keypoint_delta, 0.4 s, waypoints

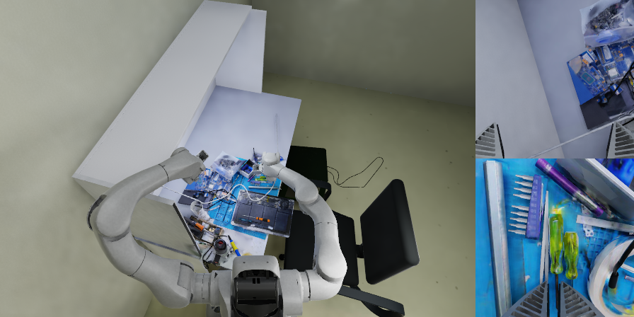R 156 1415 810, 8 98 20, 10 -21 97, 10. L -267 1043 657, -27 82 51, 67 53 -51, 119. Camera 1435, -2 82 57, 100 3 0

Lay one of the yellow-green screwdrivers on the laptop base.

R501501501503501500504498508 L500500500500500500500500500
